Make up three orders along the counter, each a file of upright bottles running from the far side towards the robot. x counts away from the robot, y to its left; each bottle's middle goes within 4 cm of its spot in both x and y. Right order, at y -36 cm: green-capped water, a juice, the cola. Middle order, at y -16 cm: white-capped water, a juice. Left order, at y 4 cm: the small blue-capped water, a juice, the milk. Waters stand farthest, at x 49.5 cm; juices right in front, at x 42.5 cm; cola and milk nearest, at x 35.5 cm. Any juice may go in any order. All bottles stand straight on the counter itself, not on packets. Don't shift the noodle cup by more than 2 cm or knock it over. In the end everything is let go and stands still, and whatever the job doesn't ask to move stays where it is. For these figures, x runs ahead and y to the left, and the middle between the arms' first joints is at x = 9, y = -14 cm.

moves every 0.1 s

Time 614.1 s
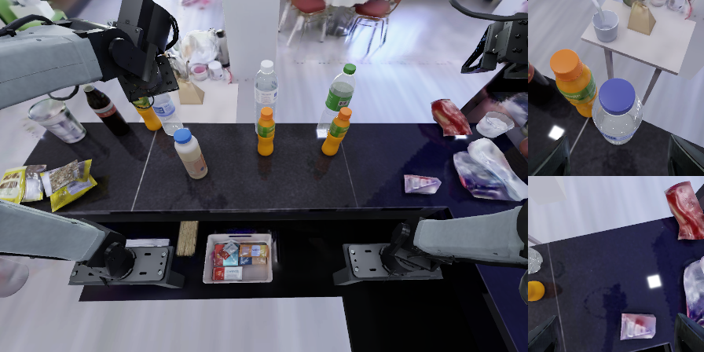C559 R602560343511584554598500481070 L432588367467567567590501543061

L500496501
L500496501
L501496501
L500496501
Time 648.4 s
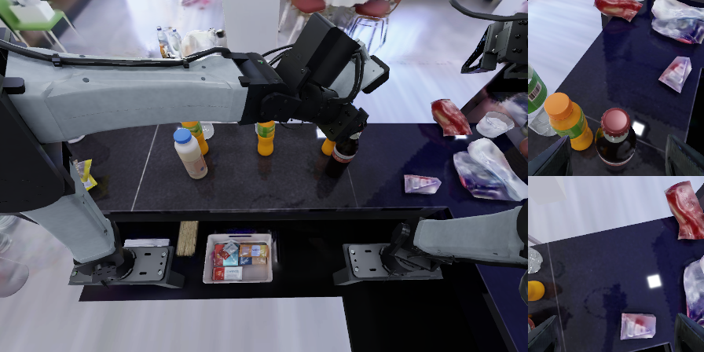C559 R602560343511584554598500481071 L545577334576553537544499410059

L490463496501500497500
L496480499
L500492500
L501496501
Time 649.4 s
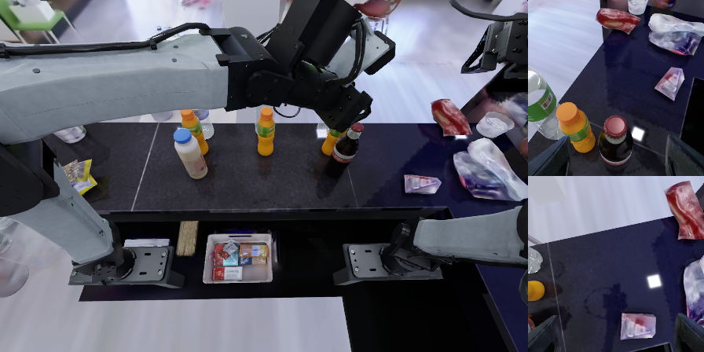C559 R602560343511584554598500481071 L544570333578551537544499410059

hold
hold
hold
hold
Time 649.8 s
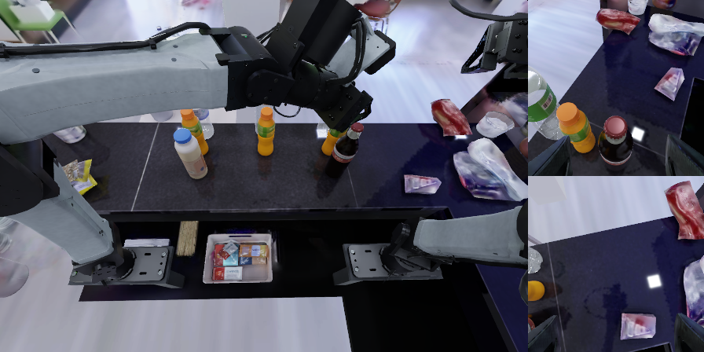C559 R602560343511584554598500481071 L544570333578551537544499410059

hold
hold
hold
hold
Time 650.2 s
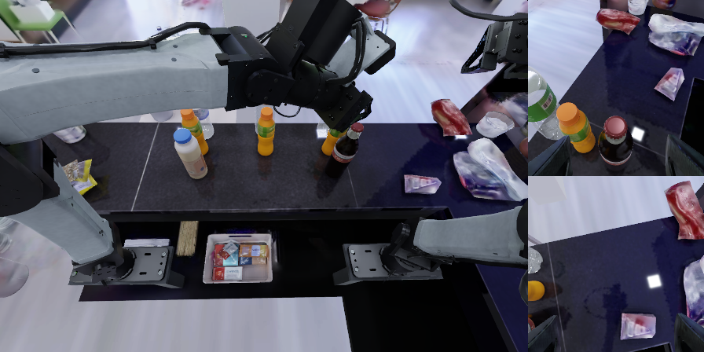C559 R602560343511584554598500481071 L544570333578551537544499410059

hold
hold
hold
hold
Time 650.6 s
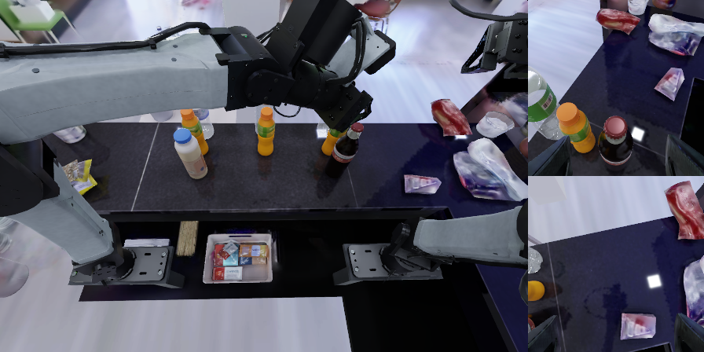C559 R602560343511584554598500481071 L544570333578551537544499410059

done
